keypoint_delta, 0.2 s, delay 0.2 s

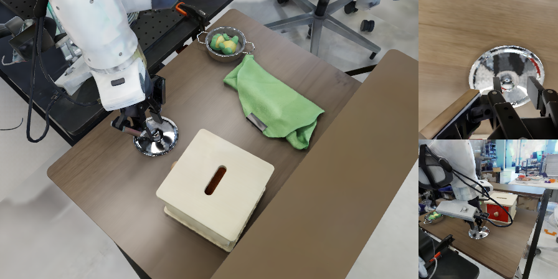R -118 600 333, 15 99 -8, 51 0 86, 36. Camera 629, 0 89 45, 100 0 0

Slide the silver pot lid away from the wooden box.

R504513493502499502498500494
